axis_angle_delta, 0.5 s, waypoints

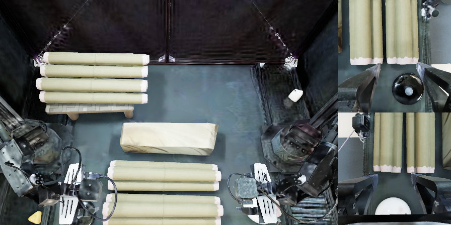R -204 -203 197, 1 49 -87, 100 0 1, 54. L -201 212 193, -1 -50 -86, -100 2 0, 55. Camera -303 17 959, 44 -2 -90, -1 -100 2

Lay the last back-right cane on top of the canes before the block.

right position: -0.1 0.1 -0.2; rotation: -0.62 -0.78 -0.02 0.3; gripper: 5.4
left position: 0.2 -0.3 0.3; rotation: -0.04 0.51 0.86 1.1; gripper: 5.4
